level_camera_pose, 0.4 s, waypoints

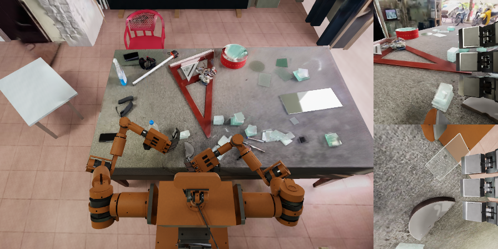R 83 1347 417, -1 91 42, 94 15 -30, 53, tips -133 -50 134, -153 -110 131, -131 -140 130, -107 -164 117. L -145 1212 584, 15 51 85, 93 -37 5, 44, tips -133 60 129, -139 111 126, -114 137 127, -89 161 115. Camera 1374, -1 87 49, 100 1 0
R521837354499591542594515470053t500500500i500500500m500500500r500500500 L464803396515551585593463505044t500500500i500500500m500500500r500500500

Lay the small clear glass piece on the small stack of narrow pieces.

R516836353496591542595516475052 L464803396515550585593464505043
